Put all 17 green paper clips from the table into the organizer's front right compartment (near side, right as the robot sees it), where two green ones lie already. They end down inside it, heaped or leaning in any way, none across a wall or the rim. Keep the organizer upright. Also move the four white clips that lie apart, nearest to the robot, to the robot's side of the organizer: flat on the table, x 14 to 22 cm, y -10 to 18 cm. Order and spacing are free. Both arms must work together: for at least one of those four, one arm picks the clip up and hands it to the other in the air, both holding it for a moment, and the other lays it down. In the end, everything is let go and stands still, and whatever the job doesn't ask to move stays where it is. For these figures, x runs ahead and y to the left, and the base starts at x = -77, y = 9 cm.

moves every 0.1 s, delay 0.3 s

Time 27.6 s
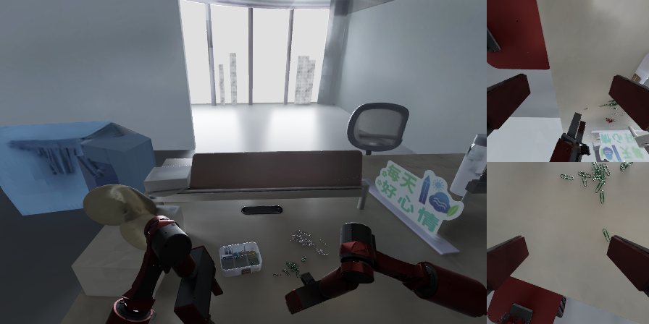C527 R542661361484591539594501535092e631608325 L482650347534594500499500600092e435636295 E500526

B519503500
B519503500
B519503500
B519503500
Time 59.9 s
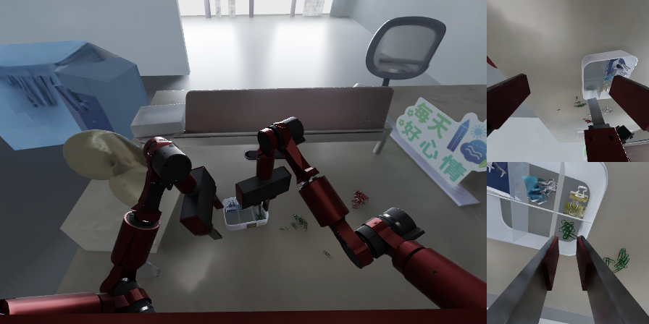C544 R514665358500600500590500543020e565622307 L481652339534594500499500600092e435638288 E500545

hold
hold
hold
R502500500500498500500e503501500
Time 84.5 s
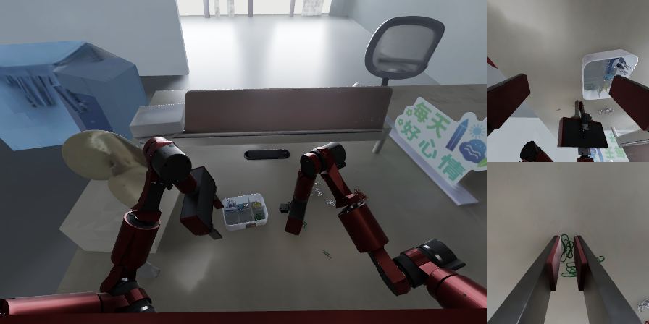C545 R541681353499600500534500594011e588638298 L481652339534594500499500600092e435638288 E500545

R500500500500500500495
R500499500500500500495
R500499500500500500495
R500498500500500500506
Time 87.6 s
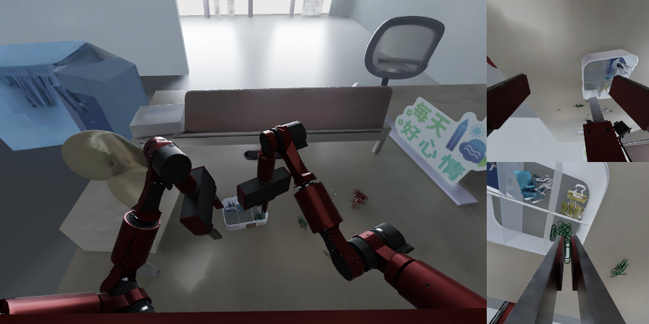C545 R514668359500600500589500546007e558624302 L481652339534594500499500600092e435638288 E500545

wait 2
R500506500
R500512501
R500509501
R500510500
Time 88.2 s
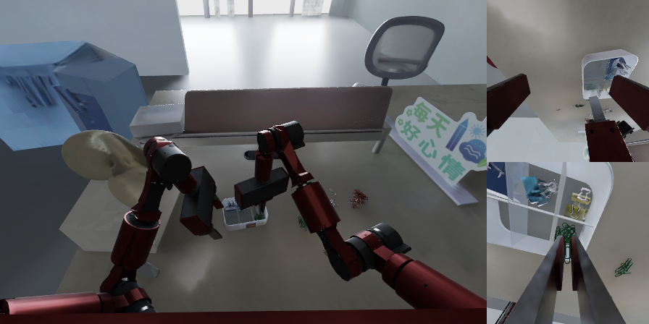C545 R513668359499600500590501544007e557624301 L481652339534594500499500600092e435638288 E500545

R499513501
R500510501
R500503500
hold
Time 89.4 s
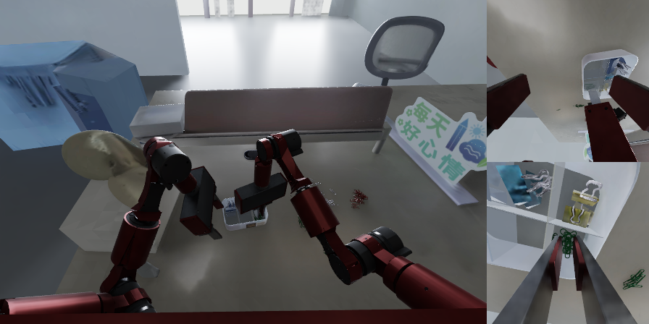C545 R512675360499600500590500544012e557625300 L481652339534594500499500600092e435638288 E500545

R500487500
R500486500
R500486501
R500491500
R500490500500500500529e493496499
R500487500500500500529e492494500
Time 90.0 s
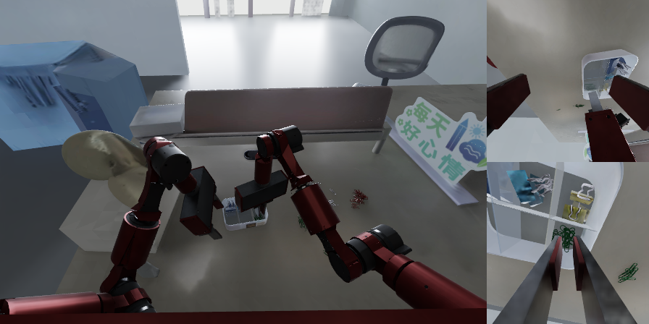C545 R513670360500600500590500544012e556624301 L481652339534594500499500600092e435638288 E500545

R499486500500500500506
R500486500
R500486500
R499492500
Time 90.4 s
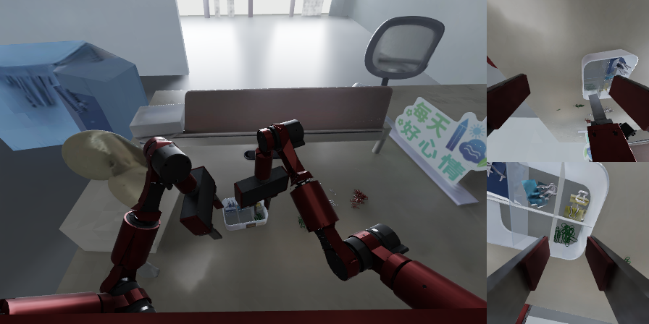C545 R513666360500600500590500544041e555623301 L481652339534594500499500600092e435638288 E500545

R499498500
hold
hold
R508502499500499501500e505505499
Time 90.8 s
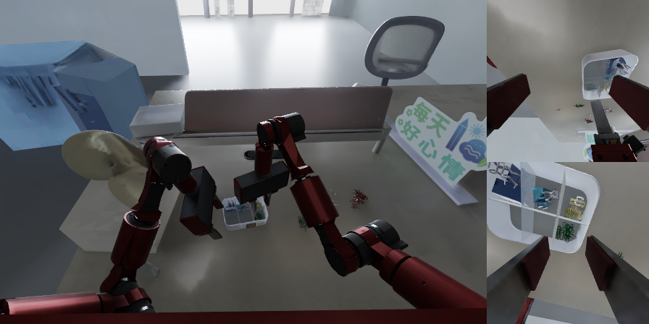C545 R513662360500600500590500544041e555621302 L481652339534594500499500600092e435638288 E500545

R530511496499498502500e518519492
R556521490499498502500e532534483
R574527481500497501500e542543474
R579528472500497499500e544543468
R569523471500498497500e539534469
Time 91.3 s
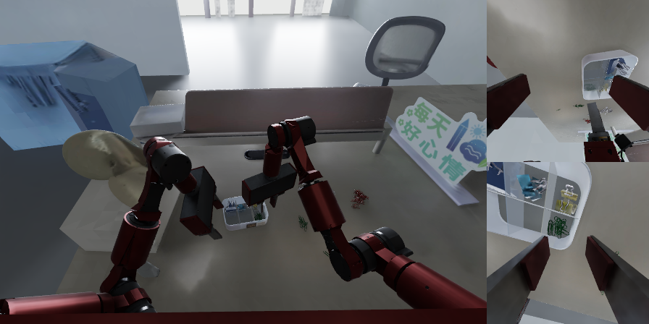C545 R521665359498600500588502547041e560627299 L481652339534594500499500600092e435638288 E500545

R544514479500498498500e525520479
R518505491e510507491
R504501498
R500500500
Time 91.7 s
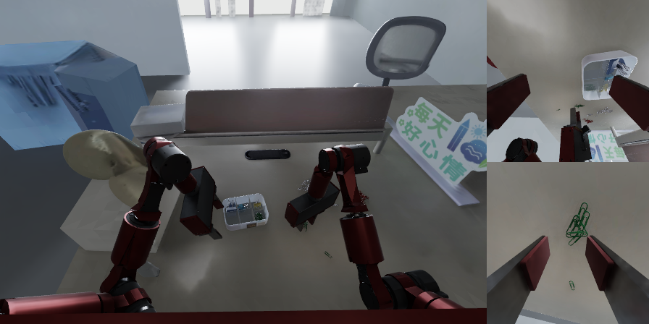C545 R553675348500600500586500551041e576643288 L482652339534594500499500600092e435638288 E500545

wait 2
R497501505
R494503510
R494503509
R494503509
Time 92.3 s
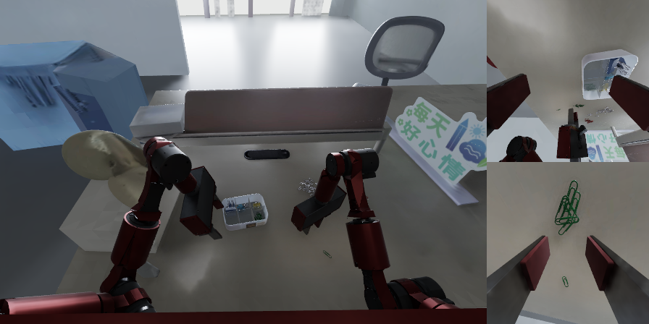C545 R554676348500600500586500551041e578644287 L481652339534594500499500600092e435638288 E500545

R494504511
R495503509
R495502509
R493503511
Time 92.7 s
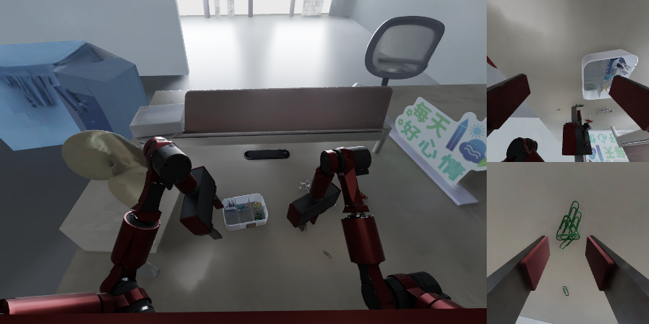C545 R551677352500600500586500551041e576642288 L481652339534594500499500600092e435638288 E500545

R494503509
R497505505
R499507502
R500506501
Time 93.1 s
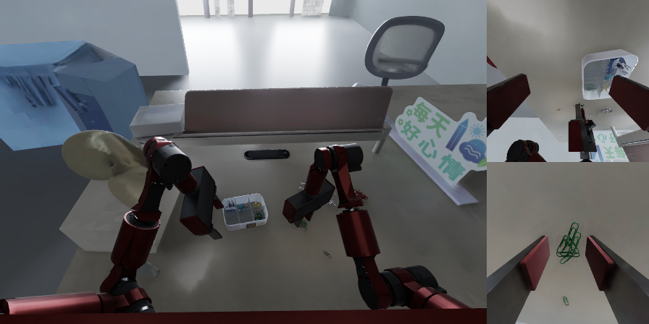C545 R549679356500600500586501551041e575640291 L481652339534594500499500600092e435638288 E500545

R500504500
R500502500
hold
R500500500500500500495
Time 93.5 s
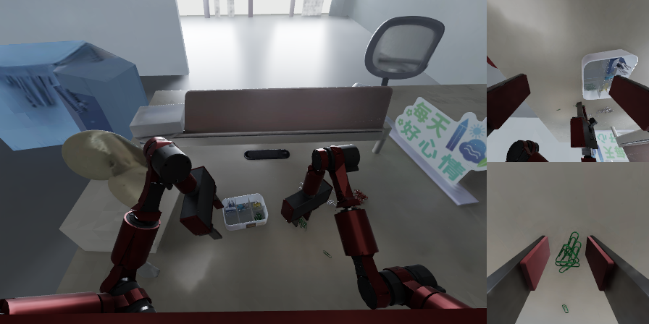C545 R548681357499600500586500551041e575640291 L481652339534594500499500600092e435638288 E500545

R500500500500500500495
R500500500500500500493
R500500500500500500495
R500500500500500500493
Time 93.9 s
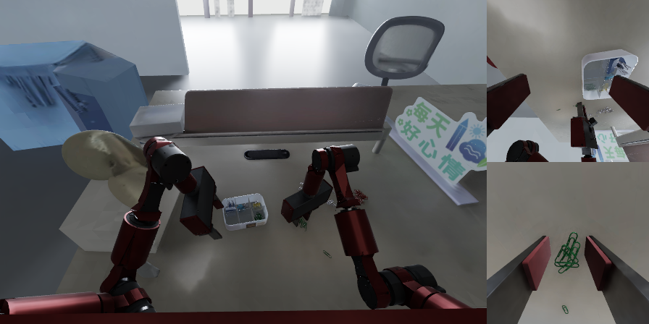C545 R548681357500600500586500550039e575640291 L481652339534594500499500600092e435638288 E500545

R500500500500500500495
R500501499499500500493
R500500499499500500495
R499500500500500500493
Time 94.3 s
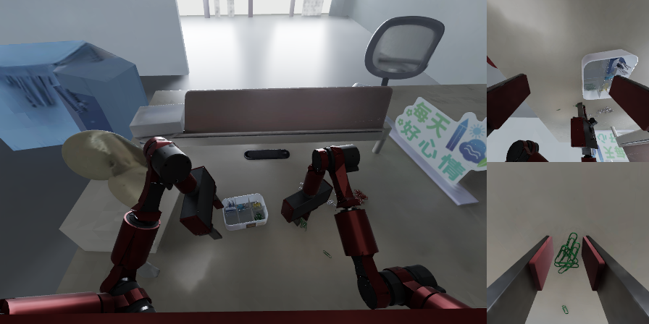C545 R548681357500600501586500550031e575640291 L481652339534594500499500600092e435638288 E500545

R498500500500500500493
R499499499500500500493
R500499499500500500493
R500500499500500500493
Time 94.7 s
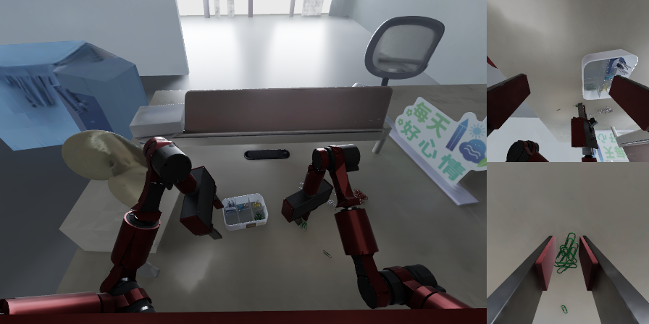C545 R549681358500600500586500550025e575640291 L481652339534594500499500600092e435638288 E500545

R500499500500500500493
R500499500500500500494
R500500500500500500495
R500500500500500500495
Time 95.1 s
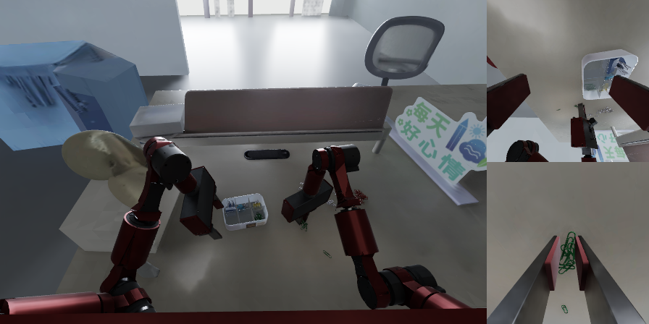C545 R549681357500600500586500550013e574640291 L481652339534594500499500600092e435638288 E500545

R500499500500500500495
R500499500500500500495
R500500500500500500495
R500498500500500500507
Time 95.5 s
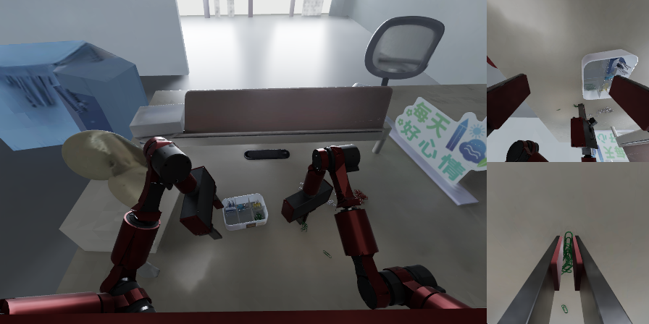C545 R549681357500600500586500550010e574640291 L481652339534594500499500600092e435638288 E500545

R500495500
R500491500
R500487501
R500491501
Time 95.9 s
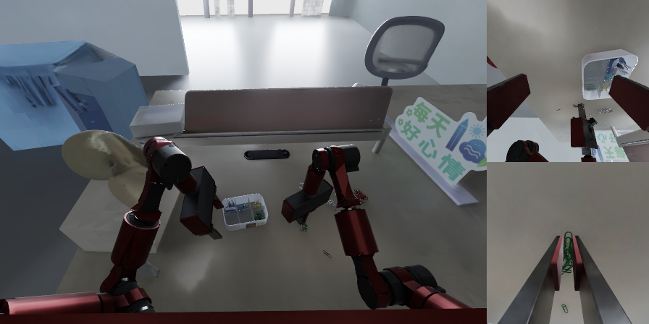C545 R549681357500600500586500550010e574640291 L481652339534594500499500600092e435638288 E500545

R500491500
R500487500
R500486501
R500486500
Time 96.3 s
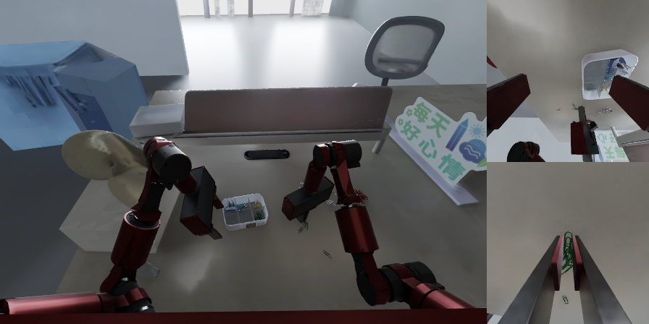C545 R549677356500600499586500551010e574639293 L481652339534594500499500600092e435638288 E500545

R500486500
R500489501
R500495501
hold
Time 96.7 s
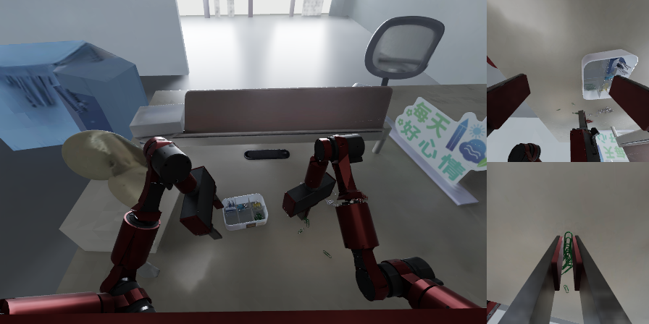C545 R548672356500600499586500551010e574637294 L481652339534594500499500600092e435638288 E500545

hold
hold
R498499500500501500500e498499500
R494499502500505500500e494497501
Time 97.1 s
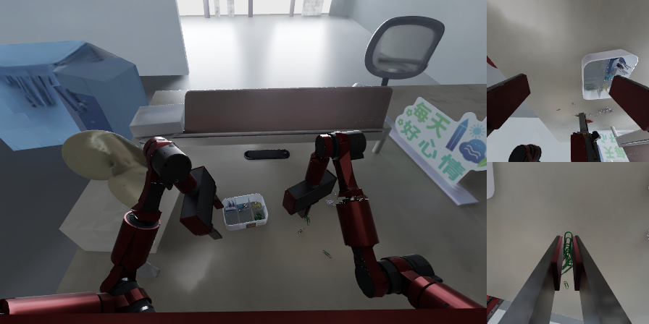C545 R548670357500600499586500551010e573636295 L481652339534594500499500600092e435638288 E500545

R488498505500510500500e490494502
R483498507500514501500e485492503
R478498507500517501500e482490503
R474497507500520500500e479488503
R472496507500521500500e477486503
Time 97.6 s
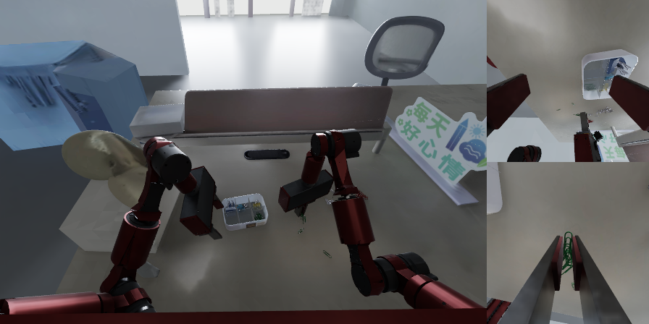C545 R545669358500600500591501540010e570635296 L481652339534594500499500600092e435638288 E500545

R470497506500521501500e476485502
R470497504500521500500e476485501
R470496502499519500500e477484501
R471496502500517500500e479485500
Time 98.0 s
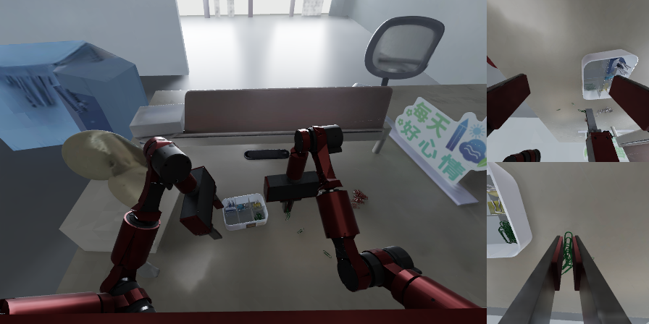C545 R534668361499600500600501509009e561630297 L481652339534594500499500600092e435638288 E500545

R475497501500516499500e482487499
R479497499500513499500e485489499
R484498499500509500500e489492499
R490499499500505500500e494495499
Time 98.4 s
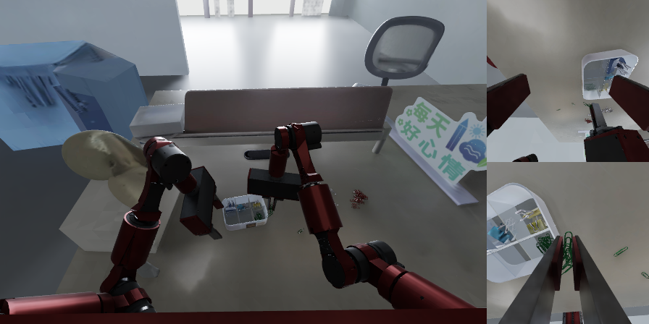C545 R521667362499600499598501479009e552624297 L481652339534594500499500600092e435638288 E500545

R496499500e497498500
hold
hold
hold
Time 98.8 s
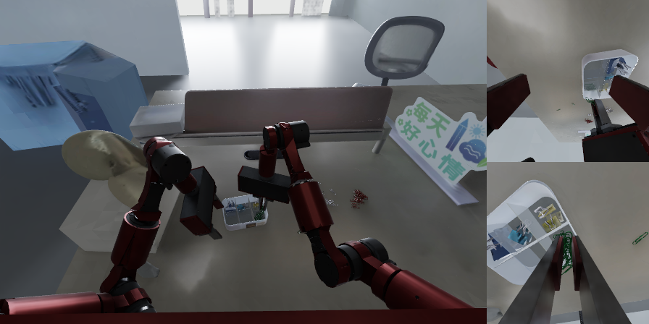C545 R516667362500600499595500468009e548621296 L481652339534594500499500600092e435638288 E500545

hold
R500505500
R499509500
R499510500
R500508499
R500503499
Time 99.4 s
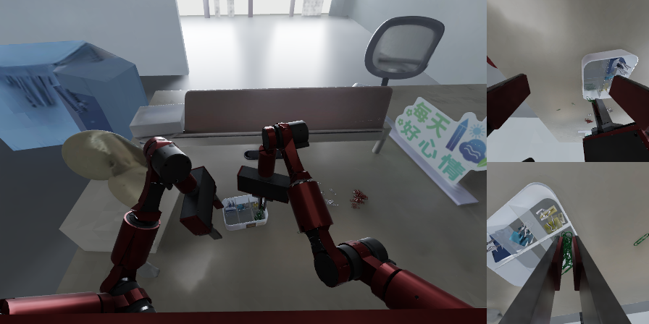C545 R515668362500600500595500468009e548621296 L481652339534594500499500600092e435638288 E500545

hold
R500500500500500500514
R500500500500500500505
R500499500500500500494
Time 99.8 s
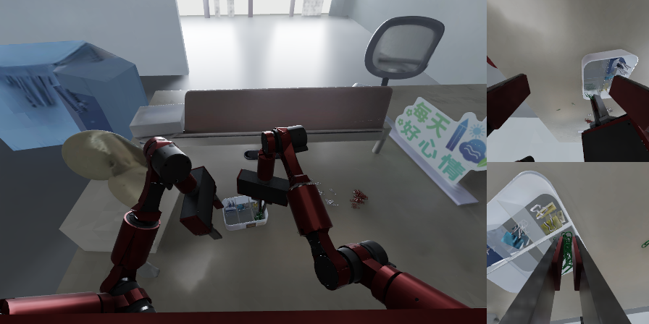C545 R515671362500600500595500468009e548622296 L481652339534594500499500600092e435638288 E500545

R500499501
hold
hold
hold
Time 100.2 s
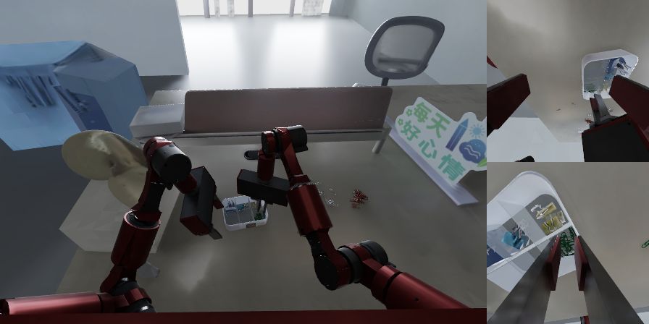C545 R515671362500600500595500468015e548622296 L481652339534594500499500600092e435638288 E500545

R500496500
R500492500
R500488500500500500521
R500486500500500500521
R500486500
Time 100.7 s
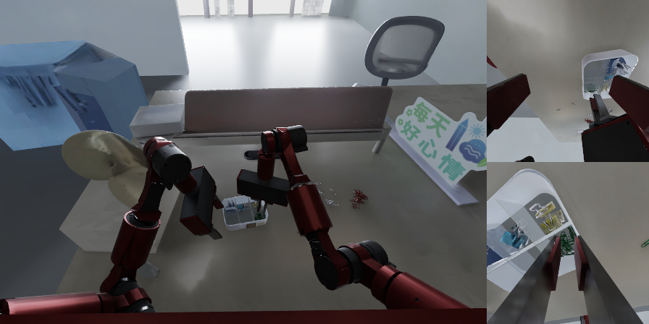C545 R515670362500600499595500468015e548622296 L481652339534594500499500600092e435638288 E500545

R500486500
R500486500
R499492501
R499498501
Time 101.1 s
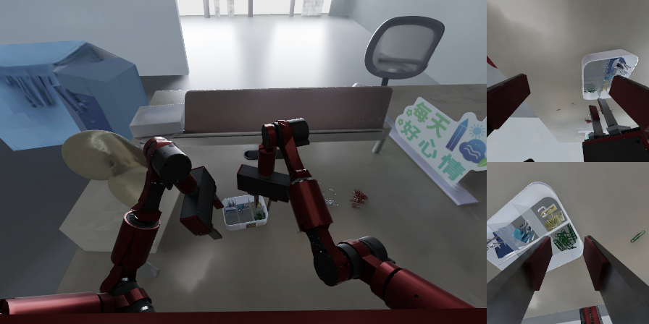C545 R515664362500600499595500467036e547620297 L481652339534594500499500600092e435638288 E500545

hold
hold
R508503498500502500500e505506498
R528512494500506501500e518521493
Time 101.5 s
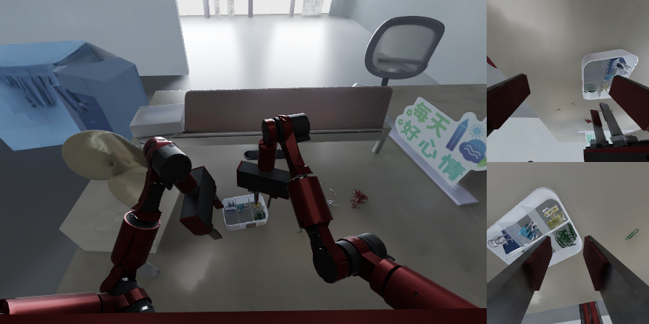C545 R515662362500600499595500467036e549621297 L481652339534594500499500600092e435638288 E500545

R549521486500510502500e533537486
R561527475499511501500e543545479
R561527466499509499500e545544473
R551522465500506498500e540536472
R531513476500503498500e526522480
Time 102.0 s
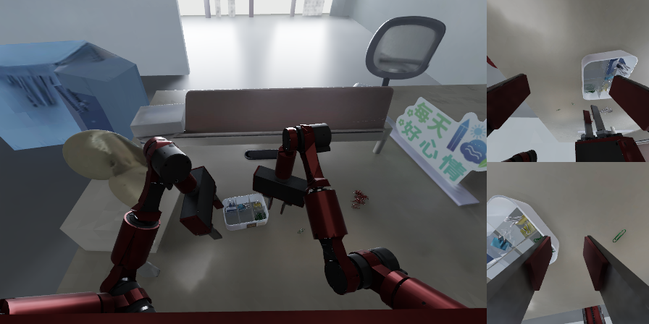C545 R533669356498600500590502456036e558631292 L481652339534594500499500600092e435638288 E500545

R512506490e510508492
R502501498
hold
hold
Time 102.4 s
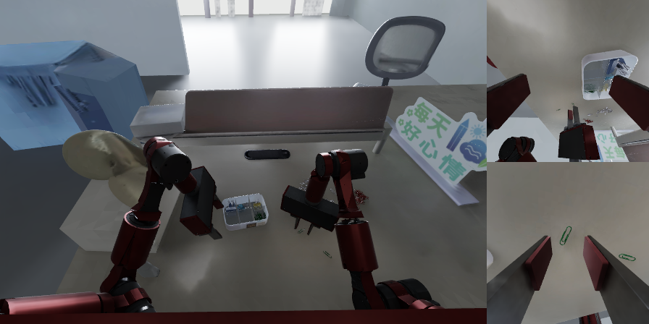C545 R548675346500600499587499450036e570643284 L482652339534594500499500600092e435638288 E500545

hold
R500503501500507500495
R499507503500515500495
R498508503500516501492
R498508502500516501492
R499505501500509500493
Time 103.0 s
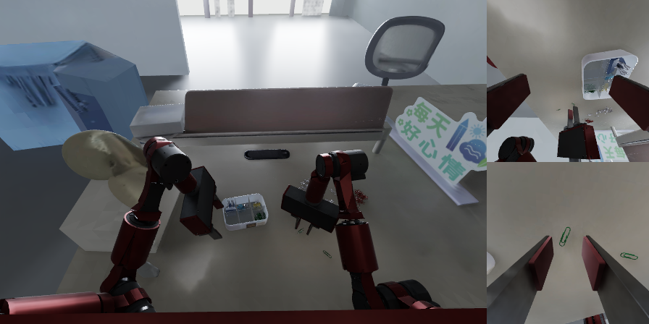C545 R548676347500600500583500444032e570643284 L481652339534594500499500600092e435638288 E500545

R499501500500501500495
hold
hold
hold
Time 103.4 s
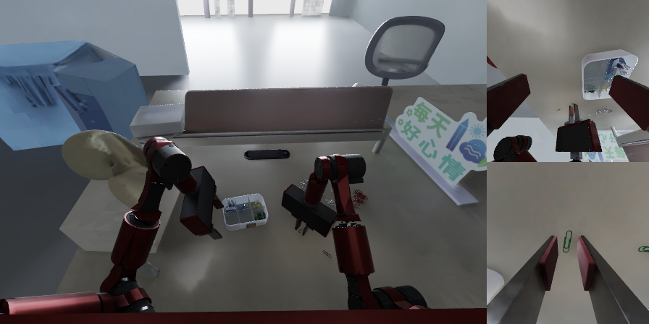C545 R547679347500600500572500430021e567643282 L481652339534594500499500600092e435638288 E500545

R500503500
R500507500
R500506500
R500504500
R500502501
hold
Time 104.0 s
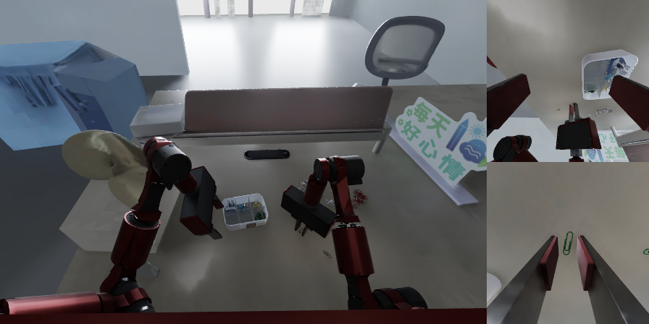C545 R547681347500600500572500430021e567643281 L481652339534594500499500600092e435638288 E500545

R500500500500500500495
R500500500500500500495
R500500500500500500492
R500499500500500500495
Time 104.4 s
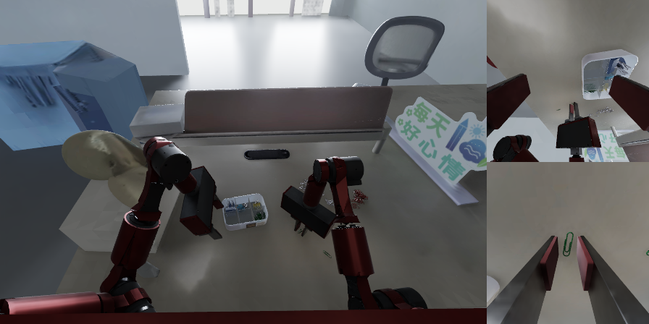C545 R547681347500600500571500430019e567643281 L481652339534594500499500600092e435638288 E500545

R500500500500500500494
R500500500500500500495
R500499500500500500495
R500497500500500500495
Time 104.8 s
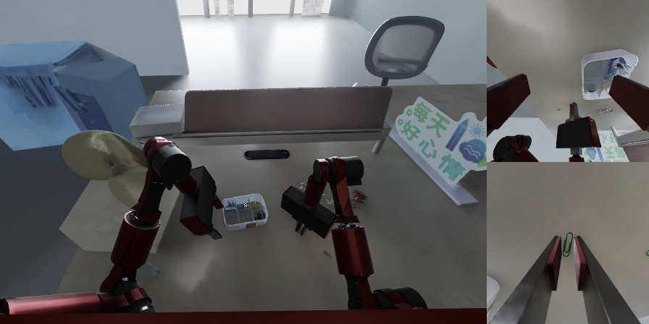C545 R547681347500600500571500430010e567643281 L481652339534594500499500600092e435638288 E500545

R500499500500500500495
R500499500500500500495
R500499500500500500495
R500497500500500500506
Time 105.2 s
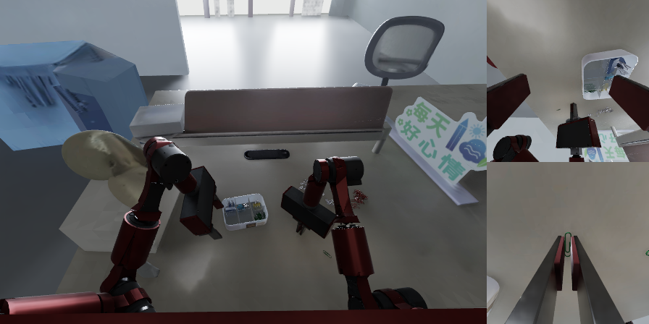C545 R547681347500600500571500430007e567643281 L481652339534594500499500600092e435638288 E500545

R500495499
R500490500
R500486501
R500489501
R500489500
R500486500
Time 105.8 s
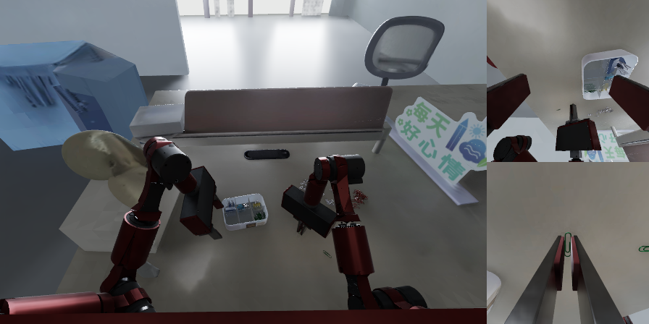C545 R547678347500600499572500430007e567643282 L481652339534594500499500600092e435638288 E500545

R500485500
R500490500
R500496501
hold
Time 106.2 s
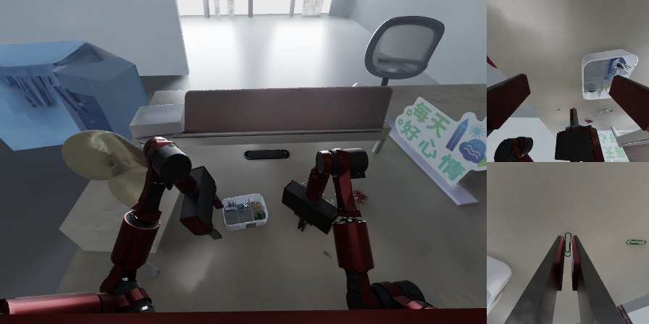C545 R547673347500600499572500430007e567642284 L481652339534594500499500600092e435638288 E500545

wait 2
R490498504501495500500e498496504
R467494515501482501500e494487516
R444489523501469501500e490476529
R434487524501463501500e488468535
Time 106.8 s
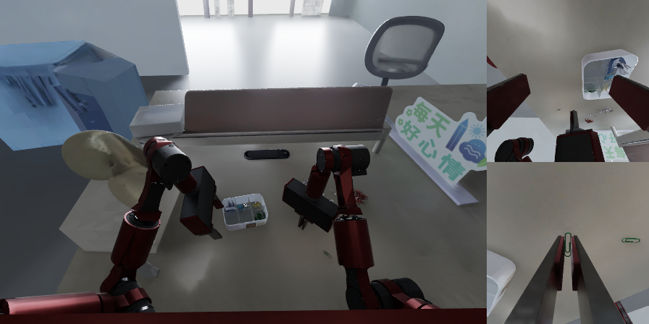C545 R546671348500600500573500432007e566639288 L481652339534594500499500600092e435638288 E500545

R440489520500464500500e488466534
R456492515500472498500e490469528
R475495509500484498500e494480517
R491498503500494499500e498492506
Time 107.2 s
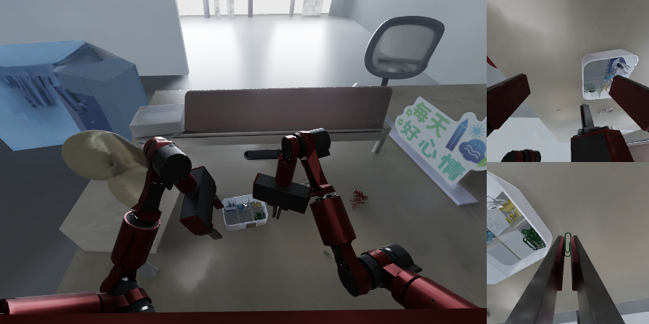C545 R520668357498600499598502478007e562630298 L481652339534594500499500600092e435638288 E500545

R498499501
hold
hold
hold
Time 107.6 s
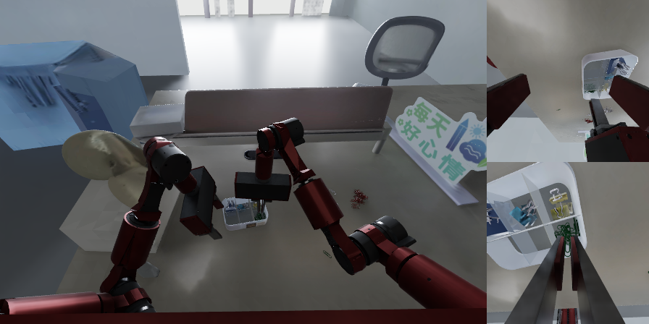C545 R513666359500600500600500492007e559623304 L481652339534594500499500600092e435638288 E500545

R500505500
R501510500
R501508500
R500507500
R500508500
R501508499
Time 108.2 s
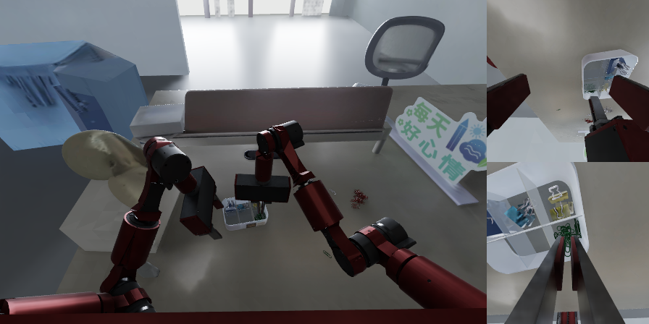C545 R513669359500600500600500493007e560624303 L481652339534594500499500600092e435638288 E500545

R500505500
hold
Re497501496
R500500500500499500514e497501496
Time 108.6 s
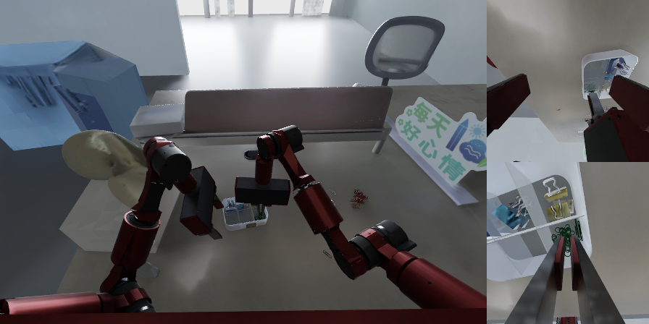C545 R513672359500600500600500493007e560625302 L481652339534594500499500600092e435638288 E500545

R500500499500500501505
R500499500500500500494
R500500500
hold
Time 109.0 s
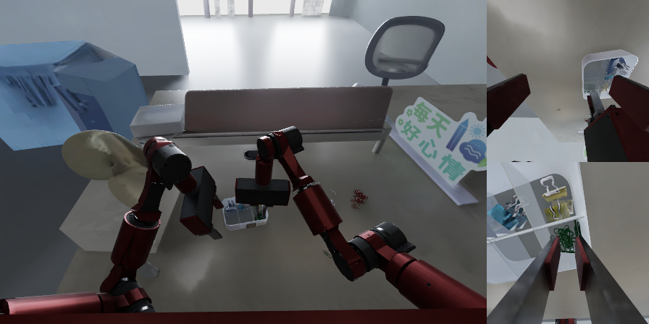C545 R514673359500600500600500494015e559625302 L481652339534594500499500600092e435638288 E500545

hold
hold
R500495500
R500491500
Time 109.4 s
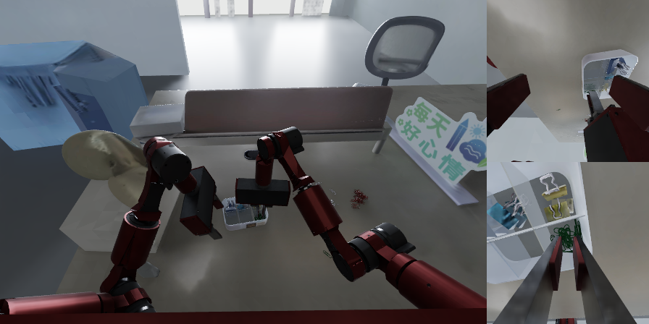C545 R514673359500600499600500493012e559625302 L481652339534594500499500600092e435638288 E500545

R500489500500500500506
R500487500500500500506
R500486500
R500488500
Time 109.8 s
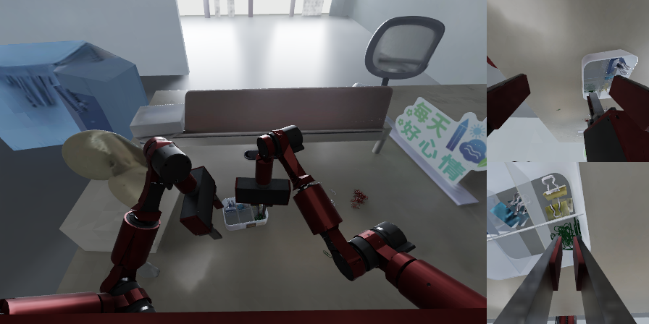C545 R514671359500600499600500494014e559625302 L481652339534594500499500600092e435638288 E500545

R500495500
hold
hold
hold
